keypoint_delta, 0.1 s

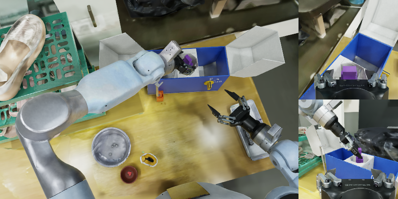R 249 919 267, -64 26 72, 75 1 66, 86. L 157 955 436, 54 73 41, 60 1 -80, 78. Camera 1178, 0 96 27, 100 0 0

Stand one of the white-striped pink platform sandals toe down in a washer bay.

R500500500496500497503500503 L500502499513501479482500519
